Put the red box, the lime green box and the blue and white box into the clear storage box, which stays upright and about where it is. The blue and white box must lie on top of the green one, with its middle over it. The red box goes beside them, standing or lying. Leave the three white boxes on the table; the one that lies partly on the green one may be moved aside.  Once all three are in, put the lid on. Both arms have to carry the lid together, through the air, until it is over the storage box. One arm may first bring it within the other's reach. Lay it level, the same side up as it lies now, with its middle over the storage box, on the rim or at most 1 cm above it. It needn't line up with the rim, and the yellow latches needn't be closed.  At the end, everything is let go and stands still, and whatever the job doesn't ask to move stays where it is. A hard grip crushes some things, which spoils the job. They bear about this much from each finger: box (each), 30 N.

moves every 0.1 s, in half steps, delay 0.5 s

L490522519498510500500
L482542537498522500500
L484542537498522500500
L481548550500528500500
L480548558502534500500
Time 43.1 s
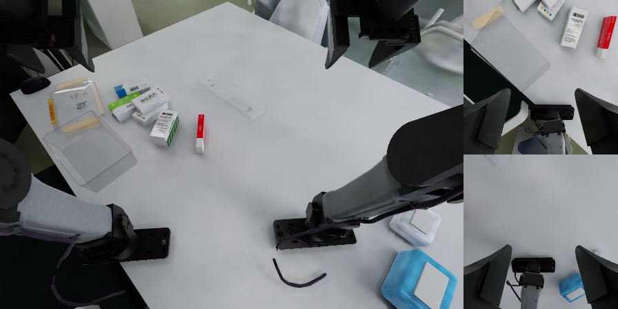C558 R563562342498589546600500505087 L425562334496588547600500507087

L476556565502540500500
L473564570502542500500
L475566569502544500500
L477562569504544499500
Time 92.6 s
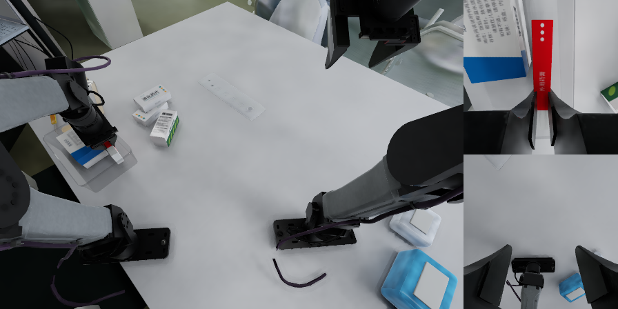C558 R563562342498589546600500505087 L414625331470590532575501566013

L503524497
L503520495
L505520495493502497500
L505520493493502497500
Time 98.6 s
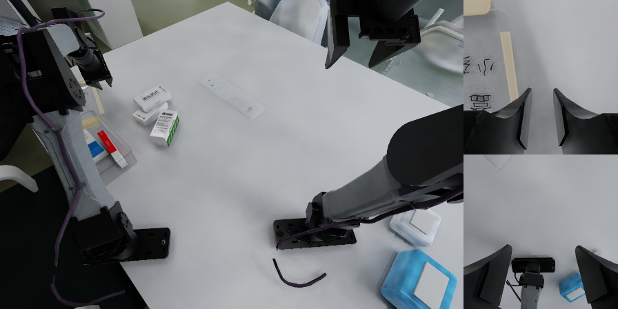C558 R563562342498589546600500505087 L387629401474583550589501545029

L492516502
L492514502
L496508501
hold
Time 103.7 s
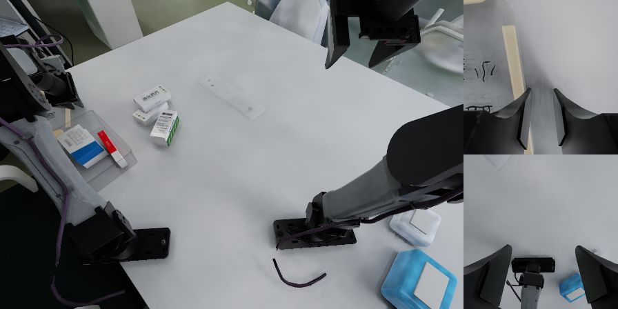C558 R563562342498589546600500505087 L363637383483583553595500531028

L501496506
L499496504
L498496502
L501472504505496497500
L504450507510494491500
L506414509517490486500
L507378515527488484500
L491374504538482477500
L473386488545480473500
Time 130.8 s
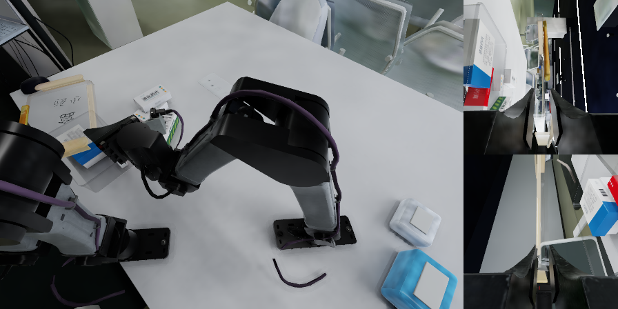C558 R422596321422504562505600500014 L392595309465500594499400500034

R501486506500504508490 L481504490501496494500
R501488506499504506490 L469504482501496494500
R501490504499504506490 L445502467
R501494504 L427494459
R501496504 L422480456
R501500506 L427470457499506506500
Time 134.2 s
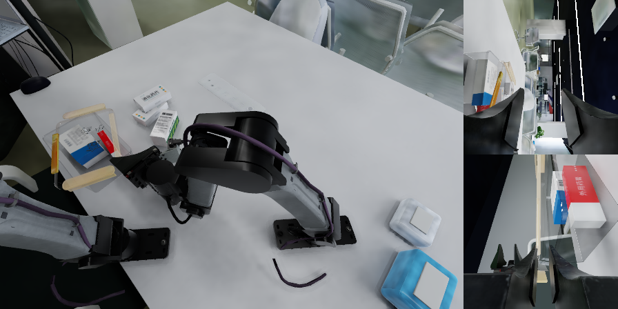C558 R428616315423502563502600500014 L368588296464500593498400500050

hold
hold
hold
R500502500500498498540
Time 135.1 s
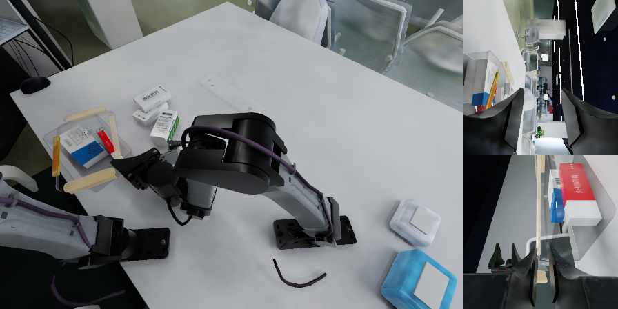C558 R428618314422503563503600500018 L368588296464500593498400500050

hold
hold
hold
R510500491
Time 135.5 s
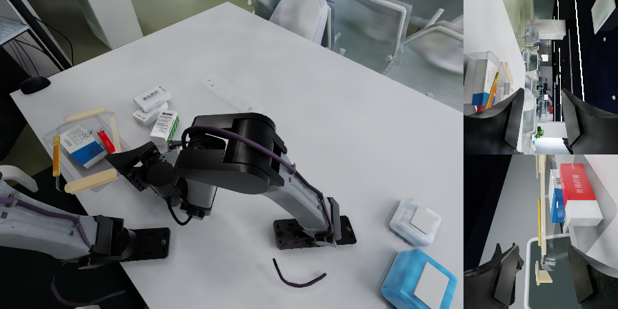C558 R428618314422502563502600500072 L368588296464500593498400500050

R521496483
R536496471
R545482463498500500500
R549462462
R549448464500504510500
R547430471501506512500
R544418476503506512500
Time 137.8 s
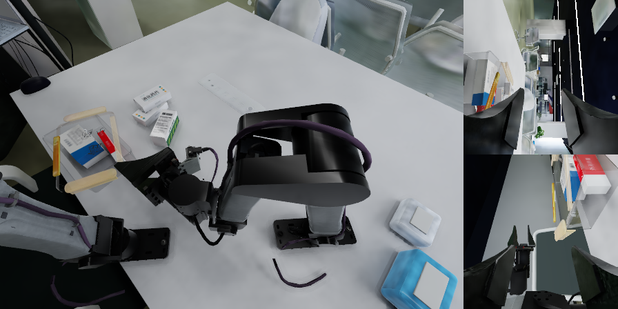C558 R444605301422503563503600499077 L368588296464500593498400500050

hold
hold
hold
hold
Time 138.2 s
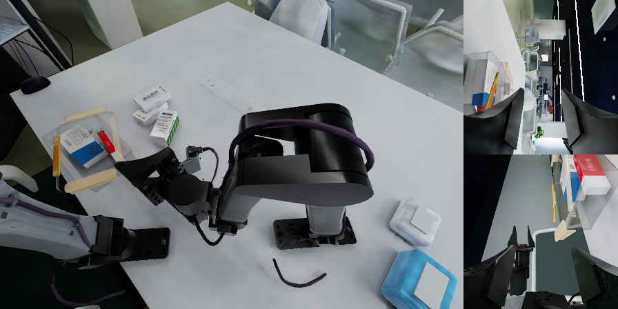C558 R444605301422503563504600499077 L368588296464500593498400500050

hold
hold
hold
hold
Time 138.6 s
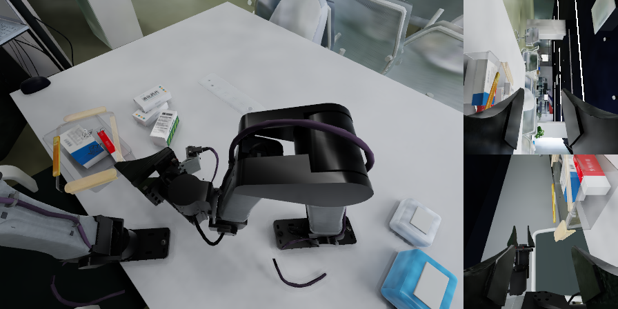C558 R444605301422503563504600499077 L368588296464500593498400500050

hold
hold
hold
hold
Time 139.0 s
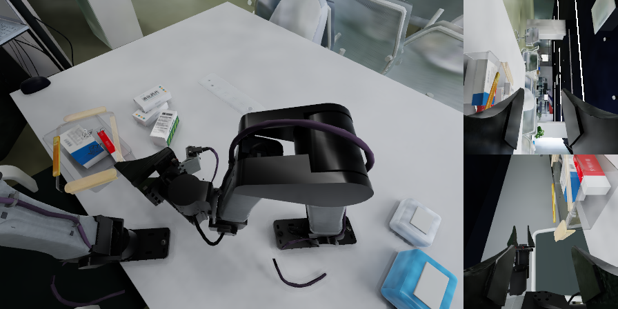C558 R444605301422503563504600499077 L368588296464500593498400500050

done
